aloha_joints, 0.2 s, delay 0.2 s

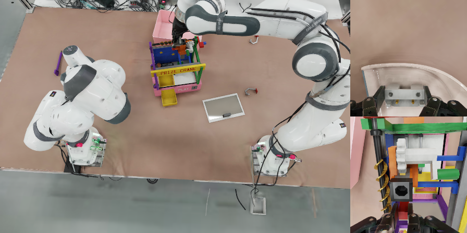R joints 14 30 44 -85 -12 119 134, 453 47 304, -3 26 -97, -97 -23 -3, 16. L joints 78 -52 -102 -161 -79 130 -91, 303 539 27, -9 6 -99, 62 78 -1, 60. Camera -207 10 1090, 32 1 -95, 5 -100 1
[1.367, -0.916, -1.777, -2.807, -1.372, 2.265, -1.591, 0.71, 0.237, 0.531, 0.766, -1.485, -0.217, 2.081, 2.345, 0.19]

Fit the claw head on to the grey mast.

[1.266, -0.926, -1.629, -2.825, -1.261, 2.204, -1.648, 0.25, 0.245, 0.542, 0.766, -1.468, -0.217, 2.069, 2.350, 0.00]
